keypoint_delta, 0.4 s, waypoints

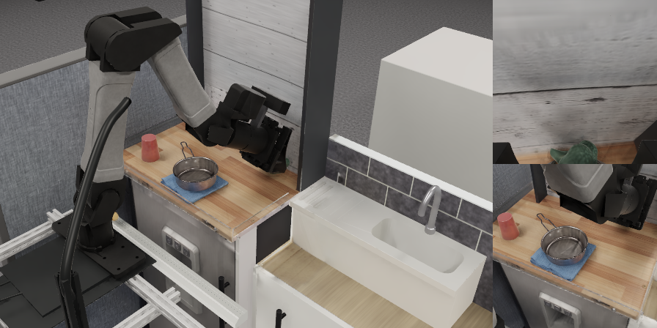R 69 712 1069, 64 52 57, 67 0 -75, 39. Camera 730, 1 55 83, 100 -1 0

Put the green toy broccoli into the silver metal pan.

R488442494518489490492489519
